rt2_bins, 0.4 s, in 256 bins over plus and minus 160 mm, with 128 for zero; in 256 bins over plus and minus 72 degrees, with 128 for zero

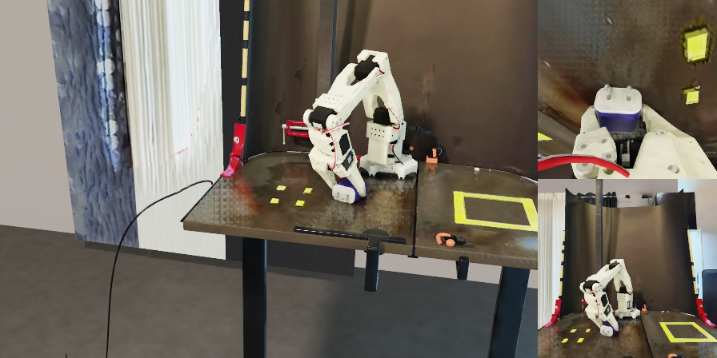R 144 -67 18, -41 19 -89, -34 -94 -4, 43. Camera 1144 45 414, -91 -22 -36, -24 97 1

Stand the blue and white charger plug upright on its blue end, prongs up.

0 128 128 128 128 128 129 197
